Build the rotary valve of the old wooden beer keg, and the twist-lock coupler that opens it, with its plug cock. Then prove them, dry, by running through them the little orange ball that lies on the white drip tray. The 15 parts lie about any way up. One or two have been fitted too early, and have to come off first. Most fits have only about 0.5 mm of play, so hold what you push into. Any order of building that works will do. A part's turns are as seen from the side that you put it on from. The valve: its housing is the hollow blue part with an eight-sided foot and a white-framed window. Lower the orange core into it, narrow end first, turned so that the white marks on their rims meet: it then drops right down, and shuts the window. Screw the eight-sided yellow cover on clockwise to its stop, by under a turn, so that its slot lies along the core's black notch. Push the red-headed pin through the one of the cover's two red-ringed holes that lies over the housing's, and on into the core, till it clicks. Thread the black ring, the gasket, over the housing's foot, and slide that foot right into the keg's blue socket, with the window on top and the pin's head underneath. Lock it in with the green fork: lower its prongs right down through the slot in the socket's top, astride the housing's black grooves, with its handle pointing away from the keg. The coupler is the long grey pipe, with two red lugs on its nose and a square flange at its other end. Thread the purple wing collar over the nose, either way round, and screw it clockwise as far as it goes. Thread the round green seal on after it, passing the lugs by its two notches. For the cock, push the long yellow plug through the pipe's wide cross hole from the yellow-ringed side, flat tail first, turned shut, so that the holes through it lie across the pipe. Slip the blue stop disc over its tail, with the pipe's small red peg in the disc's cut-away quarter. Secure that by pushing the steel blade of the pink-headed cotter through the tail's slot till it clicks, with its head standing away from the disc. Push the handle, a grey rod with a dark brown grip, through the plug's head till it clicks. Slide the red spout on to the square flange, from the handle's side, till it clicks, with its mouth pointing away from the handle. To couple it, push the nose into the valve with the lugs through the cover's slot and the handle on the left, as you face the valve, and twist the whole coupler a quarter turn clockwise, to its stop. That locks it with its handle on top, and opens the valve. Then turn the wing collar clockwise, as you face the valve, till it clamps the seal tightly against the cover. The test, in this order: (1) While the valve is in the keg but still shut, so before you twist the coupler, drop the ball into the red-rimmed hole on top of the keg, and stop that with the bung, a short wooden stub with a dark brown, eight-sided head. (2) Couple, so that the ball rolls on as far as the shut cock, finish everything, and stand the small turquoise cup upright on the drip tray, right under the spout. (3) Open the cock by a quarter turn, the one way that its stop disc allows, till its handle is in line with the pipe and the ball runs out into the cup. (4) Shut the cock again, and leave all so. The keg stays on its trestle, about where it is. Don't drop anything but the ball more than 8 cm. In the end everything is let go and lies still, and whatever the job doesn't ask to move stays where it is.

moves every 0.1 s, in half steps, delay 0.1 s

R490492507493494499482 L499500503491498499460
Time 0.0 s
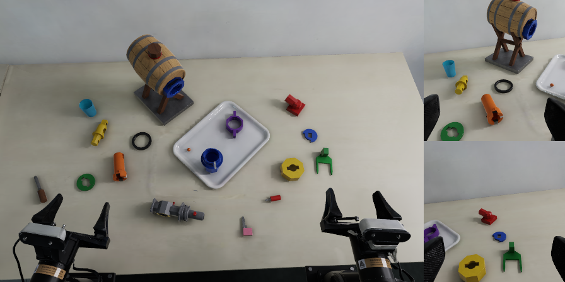C564 R578661300502515599599510496100 L433663297513522597598510484100

R478482514486486497482 L498500505480496498460
R461472526477478497491 L497502508468494496474
R450464537472474495500 L497500512461492495493
R444470546468472492500 L498504516456492495500
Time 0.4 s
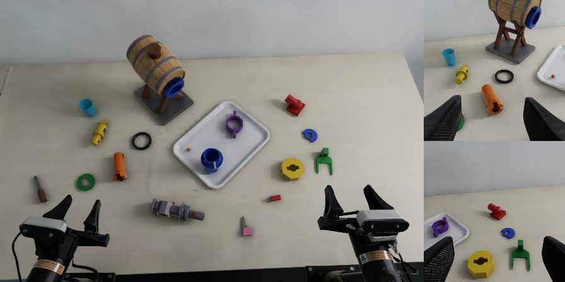C564 R573659302494524597600509504083 L432664297511534593599508485059

R437478551466472491500 L499506518456490495500
R455488537477480492500 L498504512470492496500
R453496538478482494500 L499508513472492495500
R447502543477480492500 L500512515469492494500
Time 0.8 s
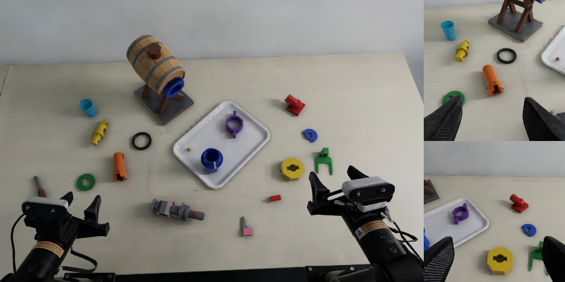C564 R564654309482539590598507517083 L432665300508553584599504488058

R449502539479480492500 L502510514472494495500
R443506540479480492500 L504510514472496497500
R436512543478480490500 L505512515471494497500
R436514543478480490500 L503512516471494497500
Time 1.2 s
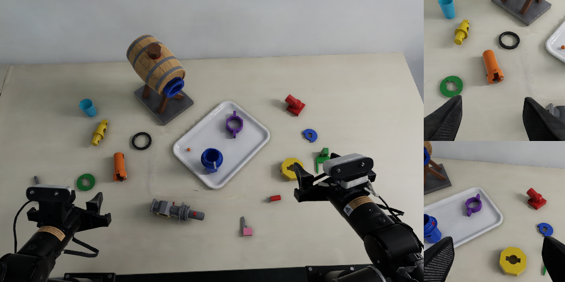C564 R555655316473550582596506528083 L432668302506567574600500492058

R435520541480482489500 L502512519471492497500
R432526540480480489500 L502514521471494499500
R427530538480480489500 L502516521471492497500
R427536534482480488500 L504516524471492497500
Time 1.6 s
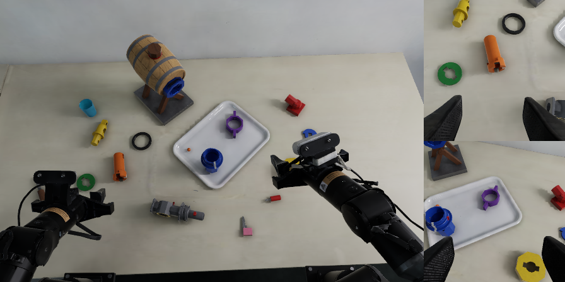C564 R545657321468560574593504537083 L432670305504577563600499494058

R426542530482482488500 L505518526471490497500
R427542527482482488500 L505518526471490497500
R428546525482484488500 L506520528471490497500
R431550521484484487500 L506522530469490498500
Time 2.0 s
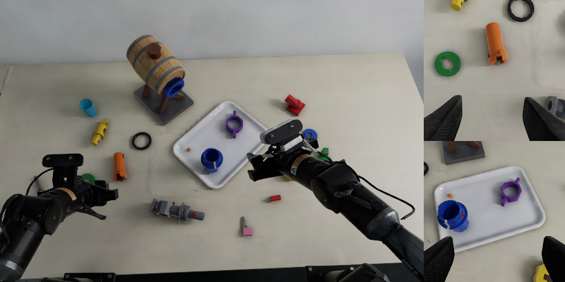C564 R531665327464570562588503548083 L432674309502588548600498500058

R431552517484484487500 L507526532468490496500
R431556512484484487500 L506528534468490496500
R432558510486484488500 L507530536470490496500
R435558506486484488500 L507532536471488497500
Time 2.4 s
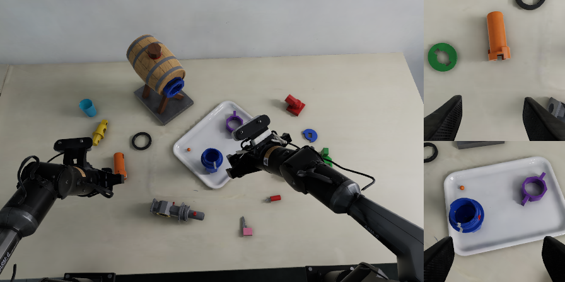C564 R521672329464577553584502554083 L433679314501595533600498504058

R436562504486484488500 L507538536469488498500
R439560500488484488500 L507540536471488497500
R447558499489486490500 L507538532473490498500
R460544498492490491500 L507530525480492498500
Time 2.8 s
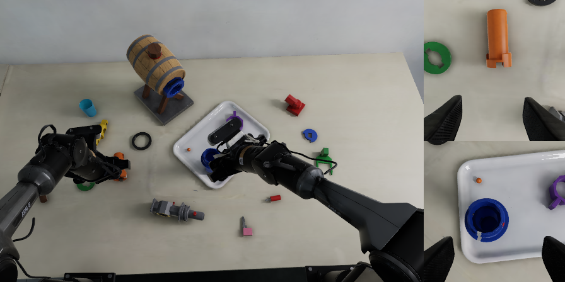C564 R509683330464583543578501563083 L434686321500599514600499510058

R478526499493494494500 L505528522481492497500
R491512499 L504528520482492499500
R498506501 L505526515484492498500
R500506500 L504522514487494499500
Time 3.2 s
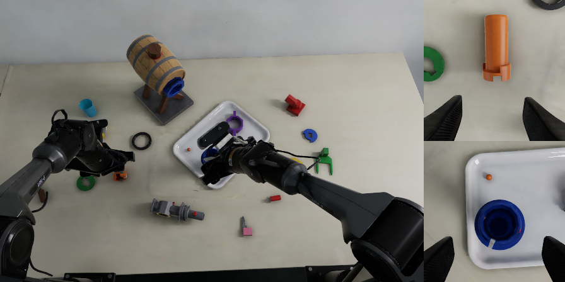C564 R505687329465585539576501565083 L435691325500600506599499513058

R501506502 L503518512488494498500
R501506502 L502516510488494498500
R501504502 L504514509490494498500
L503514507491494499500
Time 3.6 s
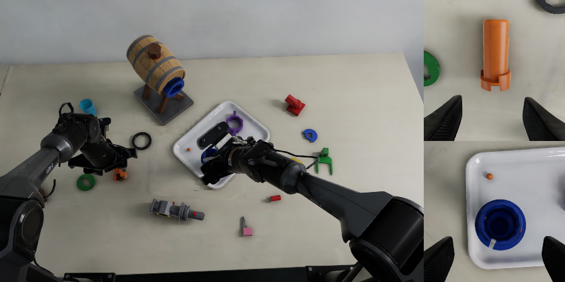C564 R505687329465585539576501566083 L435695327500600499599500515058

L504514509491496499500
L502510506493496499500
L503504501
hold
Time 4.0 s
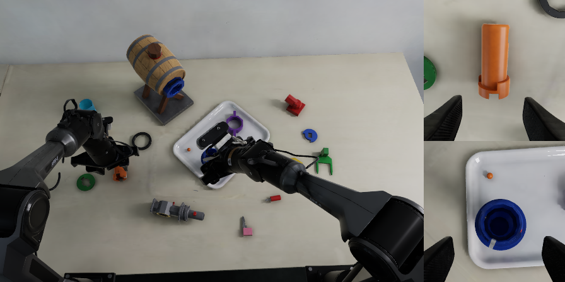C564 R505687329466586538576501566083 L435697329500600496599501516058

hold
hold
R493520509 L502520499
R489534516 L502538499
R485540520 L502548499
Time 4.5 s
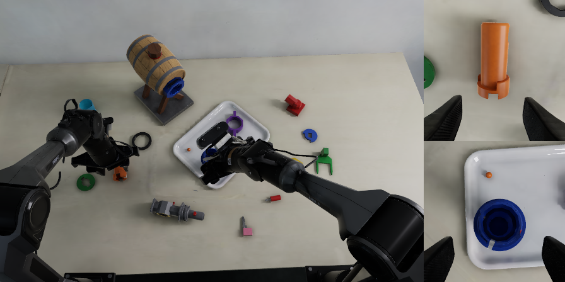C564 R505689330466586538576501565083 L436699328501600494599500517058

R486528517 L501540497
R486518517 L503534497
R486514517 L503530497
R487512516 L503528497499498498500
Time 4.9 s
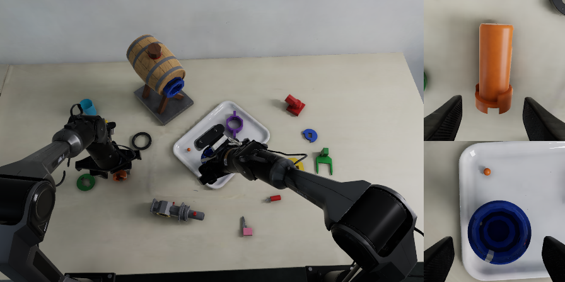C564 R503695331467587537576501565083 L436704328501600494598500518058

R488512514 L502526495
R488510514 L502524495
R488510514 L500524496
R488510512 L500524496
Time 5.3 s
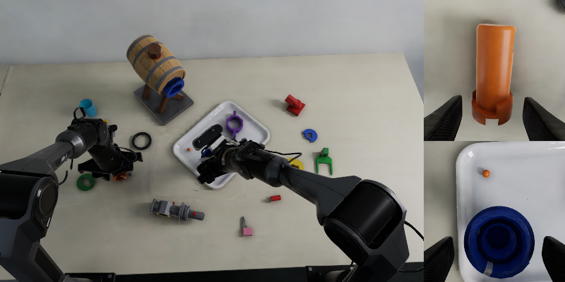C564 R502698333467587537576501565083 L436708328501600493598500519058

R490506511 L500518496
R492500508 L500512496
R494496507 L500508496
R494494507 L500506496500502500467
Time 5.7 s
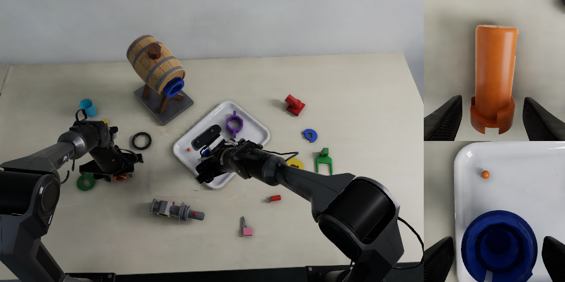C564 R502700334467587537576501565083 L436710328501600494598500519058

R493494505 L500506496498502501467
R495496504 L501504497498502501482
R495496504 L500502500500502500488
L499502498500500500488
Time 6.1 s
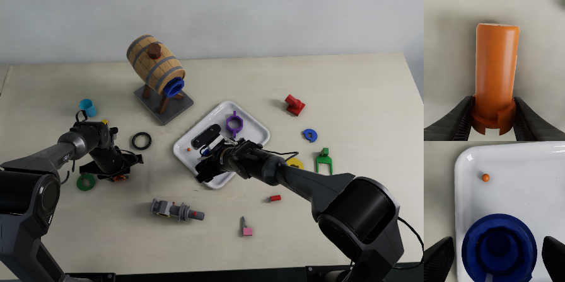C564 R501700334466586538576501565083 L436710327501600493598500519038

L500502500500500500488
hold
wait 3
R500500500499500498466
R500500500500500500466
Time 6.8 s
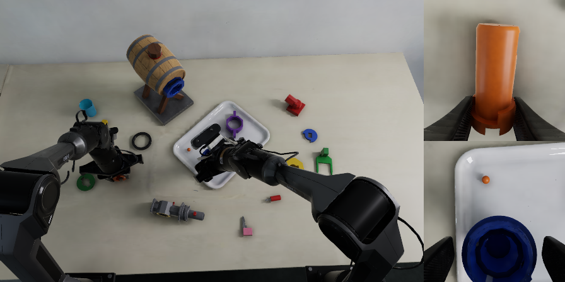C564 R501699335466586538576501565076 L436710328501600494598500519038

R499500498500500500481
R501502497499500498488
R501502497499500498488
R501502497499500498488
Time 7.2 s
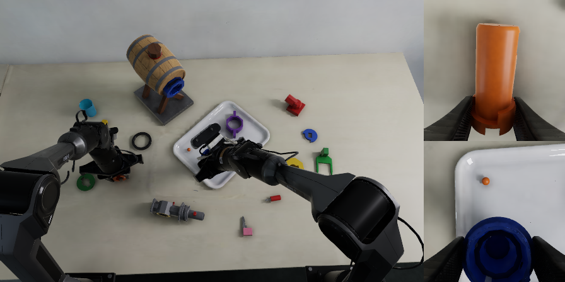C564 R501699335466586538576501565062 L436710328501600494598500519038

hold
hold
hold
hold
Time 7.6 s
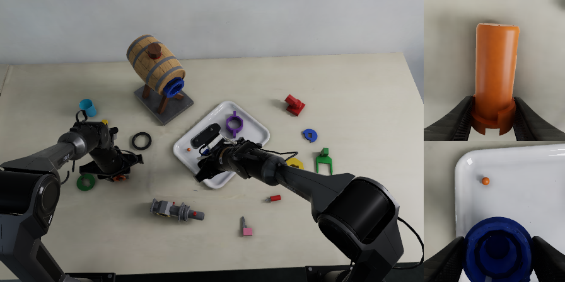C564 R501699335466586539576501565062 L436710328501600494598500519038

R502490499 L500484500
R502478499 L502466499
R501460502 L507456497499492498490
R499444503 L514444496501486497490
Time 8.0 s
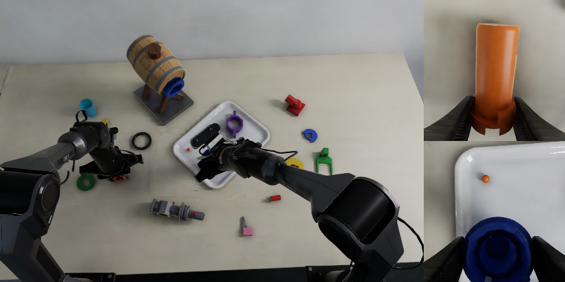C564 R501699334467587537576501565062 L436710327501600493598500519038

R498448505504500505490 L524450496505474496490
R498462505506500504490 L534460494507464495490
R498478505504500505490 L541472489506458493490
R498484505 L541478484504456494490
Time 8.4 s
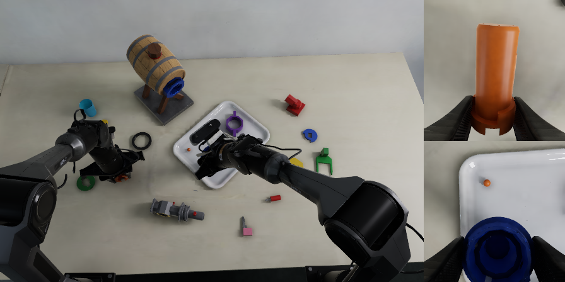C564 R501694334467587537576501565062 L439706325504600493594499533038

R498484505 L538480486504456494490
R498484505 L536480487506454493490
R498486505 L536480487506454493490
R500490504 L538480486506454493490
